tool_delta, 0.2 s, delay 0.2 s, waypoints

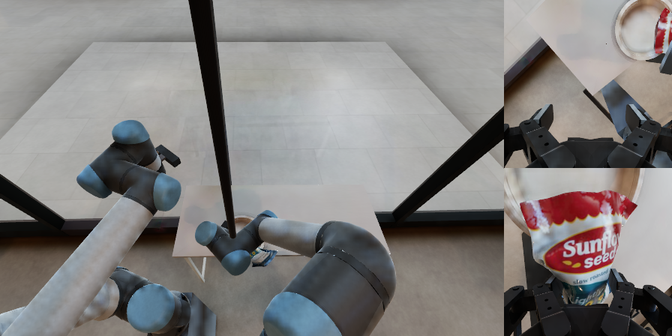R 6 932 310, 51 85 9, 59 -43 68, 55. L -297 669 416, 1 100 0, 77 -1 -63, 85. Camera 1044, 1 78 62, 100 -1 0

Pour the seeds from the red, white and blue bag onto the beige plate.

R520504491491458481460 L500500500
